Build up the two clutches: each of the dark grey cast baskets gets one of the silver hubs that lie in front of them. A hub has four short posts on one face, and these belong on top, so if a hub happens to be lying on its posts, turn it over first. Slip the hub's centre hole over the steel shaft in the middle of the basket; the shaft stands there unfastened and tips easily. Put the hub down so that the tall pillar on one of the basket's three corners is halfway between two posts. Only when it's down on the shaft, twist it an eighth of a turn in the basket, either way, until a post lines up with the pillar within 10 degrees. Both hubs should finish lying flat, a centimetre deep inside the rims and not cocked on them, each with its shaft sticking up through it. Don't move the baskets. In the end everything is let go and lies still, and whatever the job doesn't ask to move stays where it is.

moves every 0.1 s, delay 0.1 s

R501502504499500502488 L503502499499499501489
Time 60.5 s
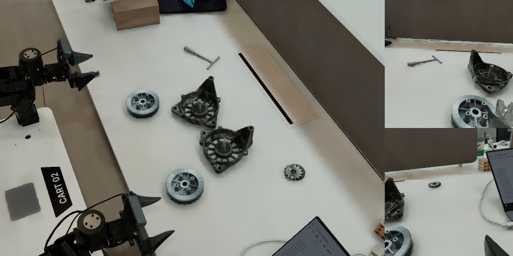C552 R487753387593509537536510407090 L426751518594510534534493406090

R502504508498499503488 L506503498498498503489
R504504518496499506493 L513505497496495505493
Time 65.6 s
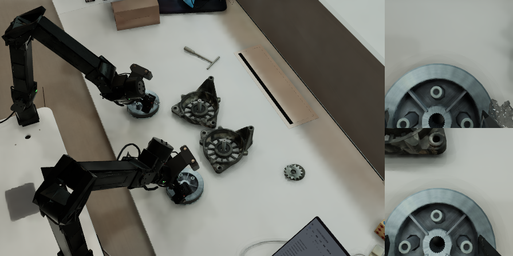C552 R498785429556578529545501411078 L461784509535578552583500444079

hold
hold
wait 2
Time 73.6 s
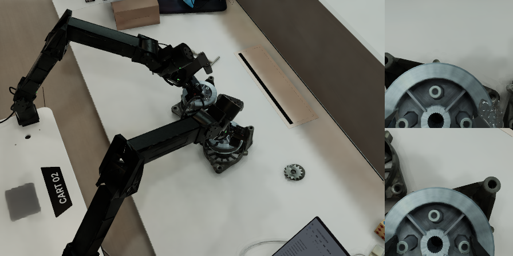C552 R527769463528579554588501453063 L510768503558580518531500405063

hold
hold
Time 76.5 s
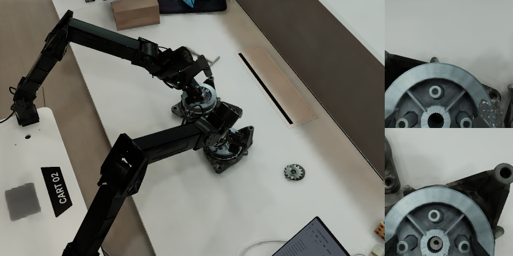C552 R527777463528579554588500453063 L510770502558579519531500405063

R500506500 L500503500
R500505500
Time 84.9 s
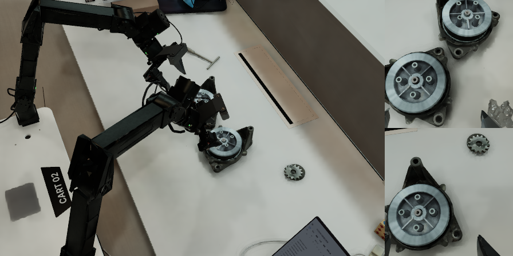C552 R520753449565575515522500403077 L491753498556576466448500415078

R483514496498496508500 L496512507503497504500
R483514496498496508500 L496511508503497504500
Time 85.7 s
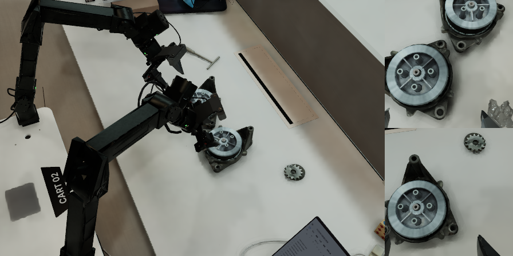C552 R518752447564575515523500403077 L490755499554578469450501414078

R489518501498497508500
R491515502499497506500
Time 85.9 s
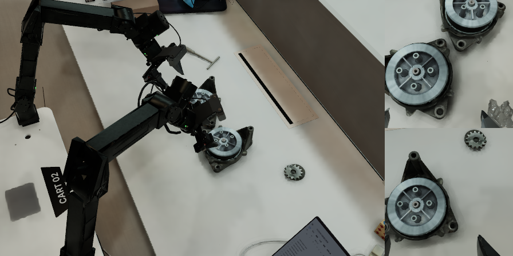C552 R517753447562577515524500403077 L490756499554579469450500414078

R494511501499498504500
R497506501
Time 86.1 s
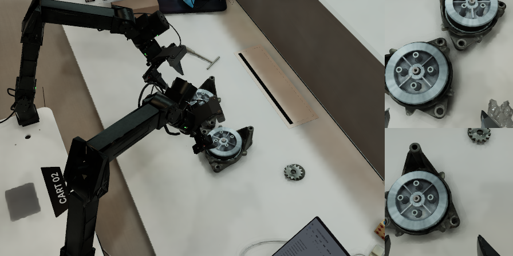C552 R515756447559579516525500403077 L490756499554579469450500414078

R498503501
hold
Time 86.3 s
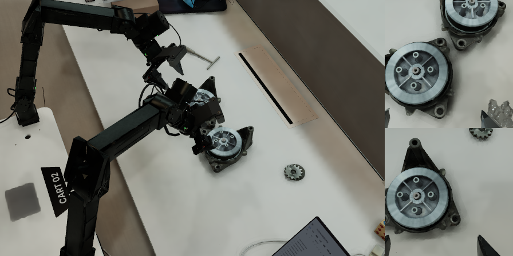C552 R515756448559579516525500403077 L490756499554579469450500414078

hold
hold
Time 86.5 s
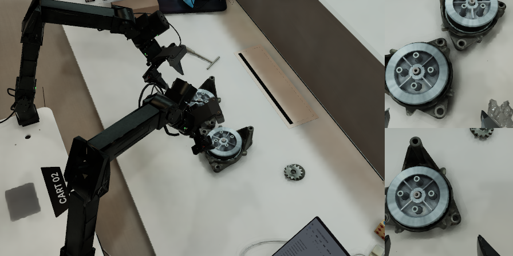C552 R515756448559579516526500403077 L490755499554578469450500414078

hold
hold
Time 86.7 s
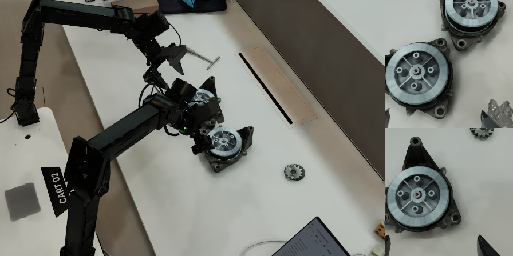C552 R515756448559579516526500403077 L490755499554578469450500414078

hold
hold
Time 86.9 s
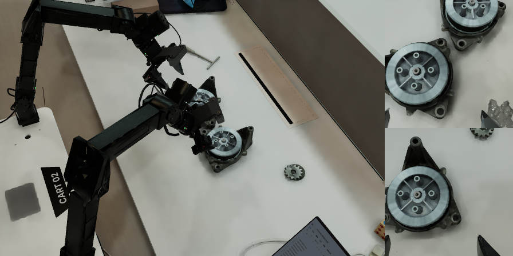C552 R515756448559579516526500403077 L490755499554578469450500414078

hold
hold
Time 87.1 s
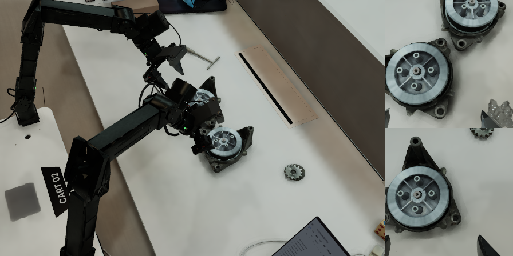C552 R515756448559579516526500403077 L490755499554578469450500414078

hold
hold
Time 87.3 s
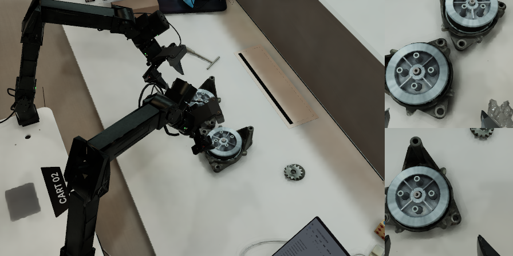C552 R515756448559579516526500403077 L490755499554578469450500414078

hold
hold
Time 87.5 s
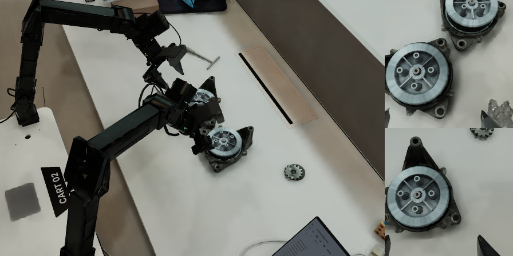C552 R515756448559579516526500403077 L490755499554578469450500414078

done
